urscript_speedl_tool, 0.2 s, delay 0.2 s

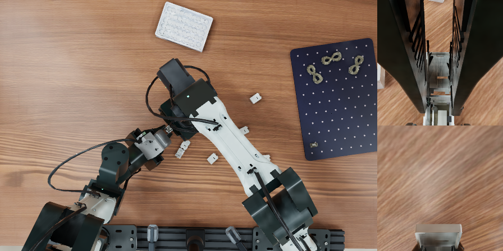R -46 859 1, -32 91 -26, 64 0 -77, 15. L -69 865 -18, 65 52 56, 64 3 -77, 15. Camera 894, -1 100 0, 100 1 0

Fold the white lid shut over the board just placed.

speedl(in_tool([-0.028, -0.012, -0.033, 0.08, -0.07, -0.04]), a=5) # right
rq_move(181) # right
speedl(in_tool([-0.020, 0.005, -0.001, -0.02, -0.05, 0.00]), a=5) # left
rq_move(255) # left
